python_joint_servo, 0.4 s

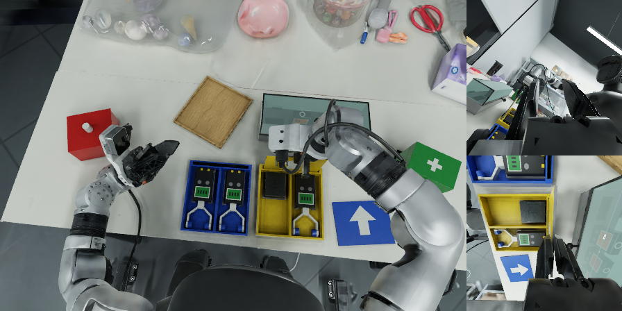R joints -94 -45 80 13 25 40 69, 324 -83 92, -1 20 -98, 100 8 1, 4. L joints -17 41 4 19 -80 31 -83, 267 155 194, 28 -76 59, -82 13 55, 35. Camera 94 17 692, 34 5 -94, 15 -99 0
right.servo_j([-1.636, -0.791, 1.391, 0.222, 0.441, 0.695, 1.211])
right.gripper.move(0.004)
left.servo_j([-0.294, 0.720, 0.063, 0.332, -1.396, 0.546, -1.455])
left.gripper.move(0.035)

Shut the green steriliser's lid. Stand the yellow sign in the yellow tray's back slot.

right.servo_j([-1.638, -0.788, 1.392, 0.229, 0.434, 0.692, 1.215])
right.gripper.move(0.026)
